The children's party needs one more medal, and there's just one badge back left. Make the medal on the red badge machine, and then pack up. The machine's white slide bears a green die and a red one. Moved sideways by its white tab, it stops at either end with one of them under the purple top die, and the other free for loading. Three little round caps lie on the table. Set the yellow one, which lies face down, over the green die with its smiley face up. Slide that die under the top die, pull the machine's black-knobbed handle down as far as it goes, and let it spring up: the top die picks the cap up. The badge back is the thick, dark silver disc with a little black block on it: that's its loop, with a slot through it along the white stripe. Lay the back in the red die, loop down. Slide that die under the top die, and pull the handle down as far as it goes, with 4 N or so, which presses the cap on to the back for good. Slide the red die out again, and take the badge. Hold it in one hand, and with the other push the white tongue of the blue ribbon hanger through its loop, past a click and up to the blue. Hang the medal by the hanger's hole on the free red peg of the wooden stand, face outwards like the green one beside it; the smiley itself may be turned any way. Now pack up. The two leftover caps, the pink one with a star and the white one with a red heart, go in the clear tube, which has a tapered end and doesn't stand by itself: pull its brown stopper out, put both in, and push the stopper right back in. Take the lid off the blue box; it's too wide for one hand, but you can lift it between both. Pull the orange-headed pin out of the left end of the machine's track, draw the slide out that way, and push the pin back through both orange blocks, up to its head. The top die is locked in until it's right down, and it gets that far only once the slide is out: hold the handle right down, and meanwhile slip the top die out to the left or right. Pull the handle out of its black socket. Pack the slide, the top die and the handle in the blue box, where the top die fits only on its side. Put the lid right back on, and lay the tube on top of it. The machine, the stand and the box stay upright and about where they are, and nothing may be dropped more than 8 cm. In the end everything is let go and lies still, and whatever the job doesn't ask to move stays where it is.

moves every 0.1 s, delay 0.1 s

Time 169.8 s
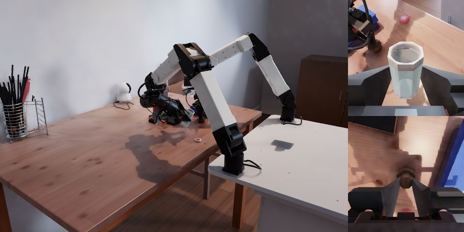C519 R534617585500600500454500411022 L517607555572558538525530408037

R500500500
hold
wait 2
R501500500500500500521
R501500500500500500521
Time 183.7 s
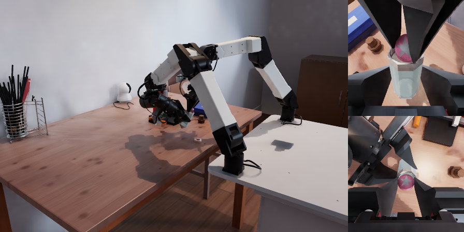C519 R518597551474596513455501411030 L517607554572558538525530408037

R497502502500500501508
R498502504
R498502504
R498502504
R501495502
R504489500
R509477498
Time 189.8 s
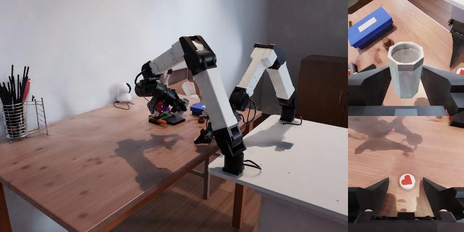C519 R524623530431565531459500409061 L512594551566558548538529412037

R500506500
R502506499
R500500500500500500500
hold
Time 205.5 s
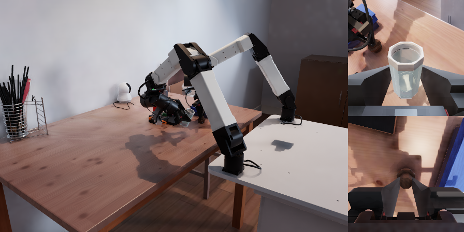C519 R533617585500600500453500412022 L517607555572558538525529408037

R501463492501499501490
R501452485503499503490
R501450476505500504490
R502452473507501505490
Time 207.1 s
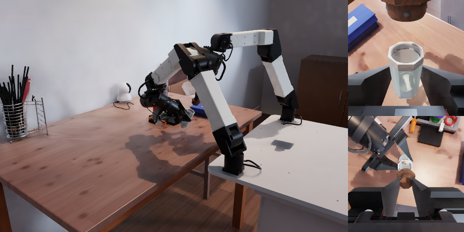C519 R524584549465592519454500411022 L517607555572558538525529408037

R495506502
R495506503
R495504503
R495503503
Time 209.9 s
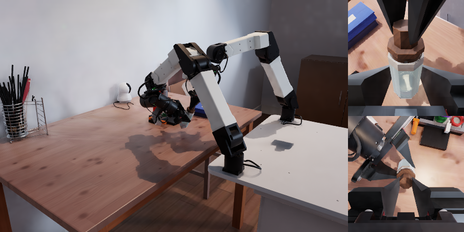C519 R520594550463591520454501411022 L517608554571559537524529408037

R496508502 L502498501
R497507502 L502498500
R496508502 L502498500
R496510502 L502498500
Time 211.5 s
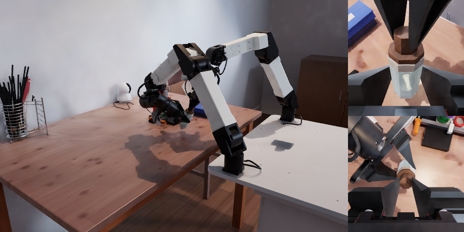C519 R519596550462590520455501411022 L517608554572559537524529407037

R501499502500501500523 L501498501
R499502501500500500523
R499504501499500500517 L496505499500501504490
R500505504 L492508497499501506490
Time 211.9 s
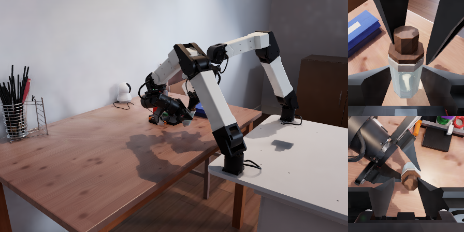C519 R519594550461590519456500410042 L519606555575554539527529408037

R501504504 L493508496499501506490
R502504505 L494507496499501505490
R502503504 L495506497499501504490
R501502501 L497504499
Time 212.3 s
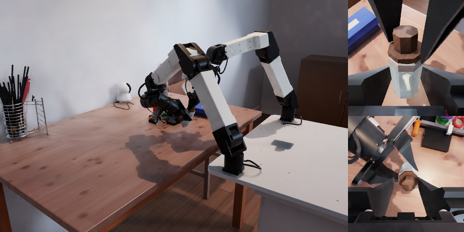C519 R519595551462590520455500411043 L518606555573556539526529408037

R500499497 L497504499
R500499497 L497504499
R500499497 L498503500
R500499498 L499502501
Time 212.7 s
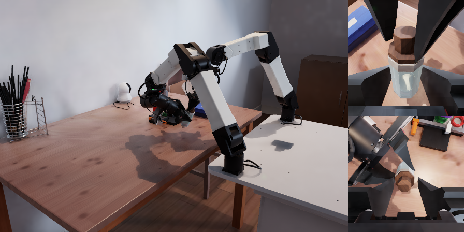C519 R519596552462590520454501411043 L518607554573558538525529408037

R500499498
hold
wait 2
R504491498
R507483496
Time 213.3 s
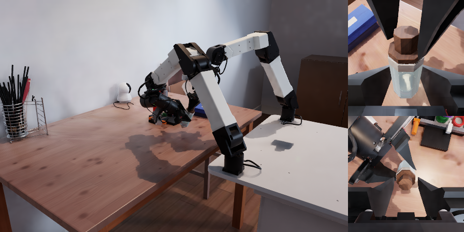C519 R519595551462591519455500411043 L517607554572558538525530408037

R514469494
R518460493
R513473497
R507490502
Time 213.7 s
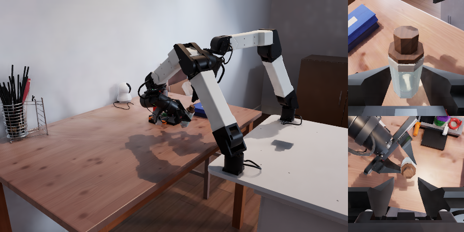C519 R523584547461590518456499410043 L517607555572558538525530408037

R502500505502502499500
R501500504
R500500504
R500501503
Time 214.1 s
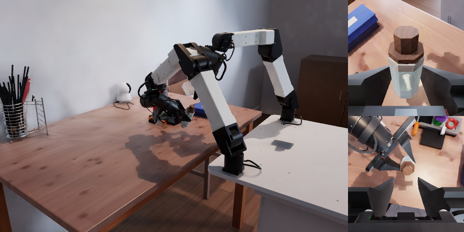C519 R524583547462591518456500410043 L517607555572558538525530408037

R500501503
R500501502
hold
hold
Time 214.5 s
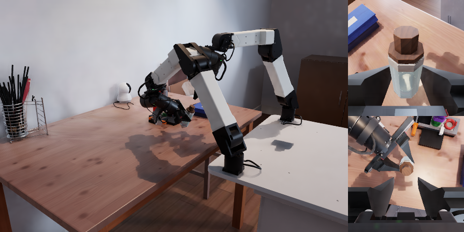C519 R524583548462590520455500411043 L517607555572558538525530408037

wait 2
R511501504499500501500
R521501508498500502500
R528497509497499505500 L504499500499501502490
R530494509496498507500 L509498501497503503490
R531496508496498506500 L512496502497504504490
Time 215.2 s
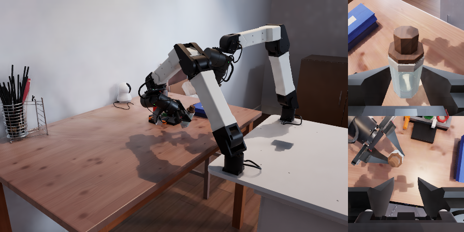C519 R534585553461590520455500411043 L518608555572559537524529407037

R518496503497498505500 L508496501498502503490
R520496503497498505500 L511495501497503506490
R527497506496498505500 L516495502495505508490
R533496509496498506500 L521493503494507510490
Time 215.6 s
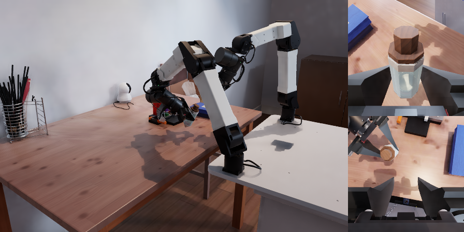C519 R544585557457589517456496410043 L522606555570565530517526405037

R520496504496498505500 L513495501496505507490
R520497503496498504500 L509496500496504507490
R526498505496497504500 L510497500495505509490
R534497508496497505500 L512495501494506511490
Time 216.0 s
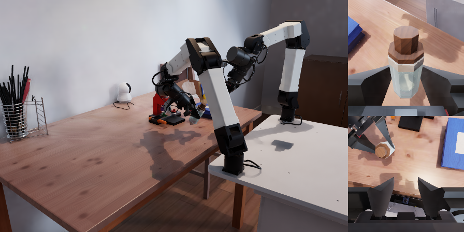C519 R555585561453587514457492410043 L528605556565573521507522403037

R521496503496498504500 L509495501496504507490
R521496503496498504500 L505497499497503508490
R528498506496498504500 L505498500496504510490
R535498509495497504500 L506497501496506512490
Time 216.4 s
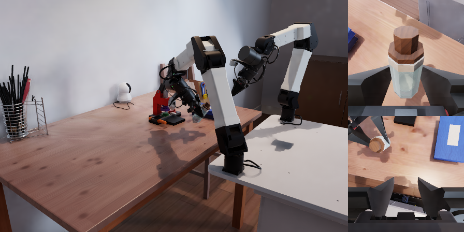C519 R567584565448585510460487410043 L532604557556582512498517401037

R523498505497498503500 L505497500497504508490
R524499505497498503500 L502499499497503509490
R529499507496498504500 L501499500497504511490
R535498511496498504500 L502498502497505513490
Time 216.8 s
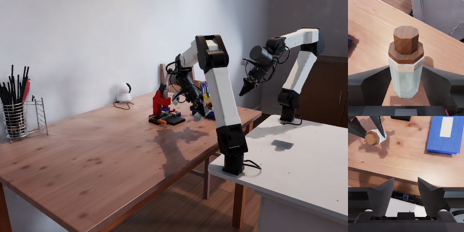C519 R576585568445583507462483409043 L534604558548587507490513401037

R523498507497498503500 L501498501498503509490
R510499503 L499500502498504512490
R502498499 L498501503498506517490
R500498498 L499502507499507521490
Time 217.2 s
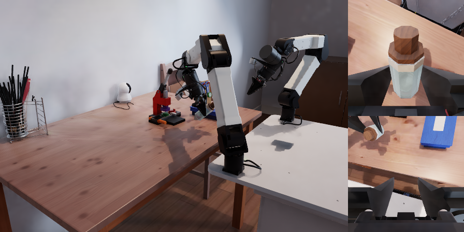C519 R584585570443582504463479409043 L535604559536593501482508402037

R500497498 L497503508499506522490
R500497498 L496504512501506522490
R500497499 L496506514502505522490
R500498499 L498508518504505522490
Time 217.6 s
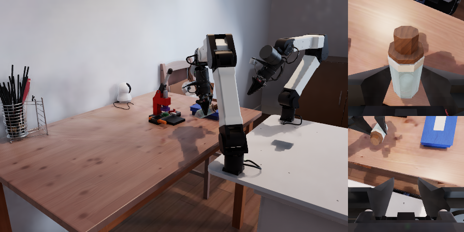C519 R584585570443582504464479409043 L537605562512599499471502404037

L500507521506504523490
L504508524507504523490
L507508526508503522490
L502505518506501515490
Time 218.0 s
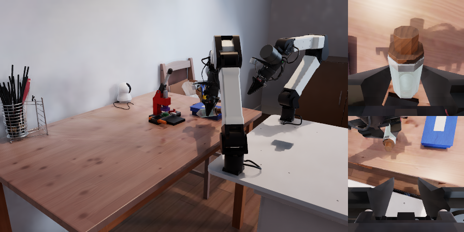C519 R584584570442582503464478409043 L540608569487599505464499407037

L499507514506500512490
L499510513505500510490
L498511512504500510490
L500511508503500507490
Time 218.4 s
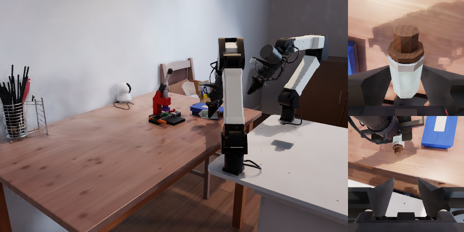C519 R584584570442581503464478409043 L543612574475596510462500408037

L496509504502499505490
L493508503502499504490
L494507503502499503490
L494507503502499503490
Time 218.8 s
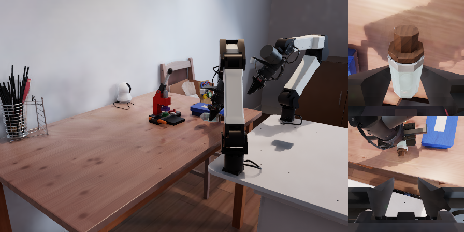C519 R584584570442581503464478409043 L544616575473596511461500408037

L493506503501499503490
L494506502501499503490
L494505502501499503490
L494502502502500503490
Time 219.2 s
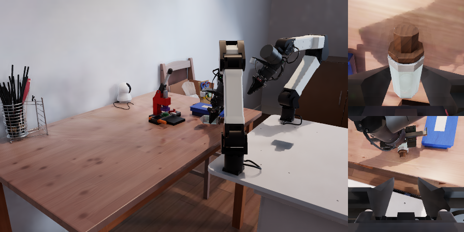C519 R584584570442581503464478409043 L544620575473596511462500408037

L494500502502500503490
L494498503501499503490
L494496503501499503490
L494497502501499503490
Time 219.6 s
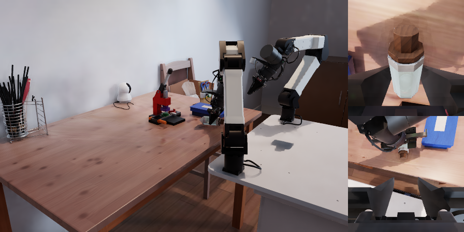C519 R584584570442581503464478409043 L544620575473596512462501408037

L495499501501500503490
L497499501
L498499501
hold
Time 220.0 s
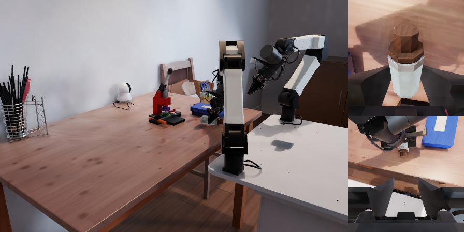C519 R584584570442581503464478409043 L542620575471595512462500407037

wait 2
L500502500
L500505500
L500507500
L500508500
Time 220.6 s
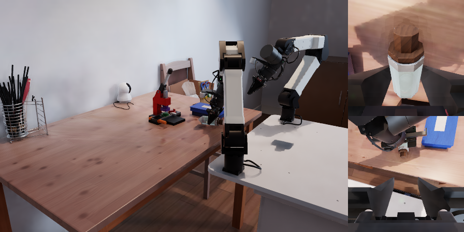C519 R584584570442581503464478409043 L542621576470595513462501408037

L500510500
L500511500
L500512500
L500500500500500500490
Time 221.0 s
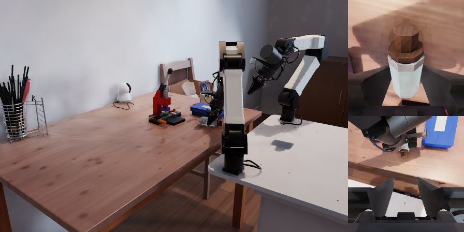C519 R584584570442581503464478409043 L542622576469594514462501407037

L500500500500500500490
L501502499
hold
L500502499499500500516
L500502499499500500516
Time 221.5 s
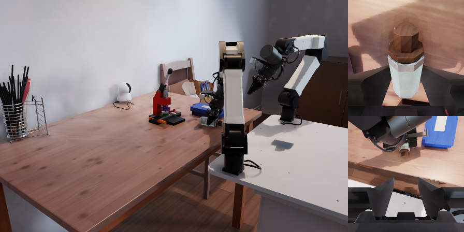C519 R584584570442581503464478409043 L541622576468594515462502407038

L501501499499500500513
L501502499
L501502499
L501502499
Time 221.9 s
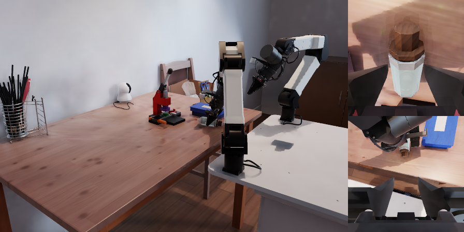C519 R584584570442581503464478409043 L541622577468594515462502407051

hold
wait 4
L501493500
L500486500
L501474500500501499500
